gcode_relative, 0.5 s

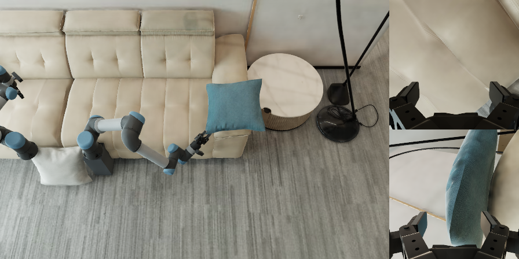R 79 -1127 530, 58 -68 46, 15 -46 -87, 66. L 326 254 680, 0 1 -100, -67 -74 0, 85. Camera -966 -1030 2673, 45 0 -89, 0 -100 0

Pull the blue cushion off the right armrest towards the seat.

T1 G91 G1 X16.3 Y-18.9 Z6.7 A0.0 B0.0 C0.0 S65.9
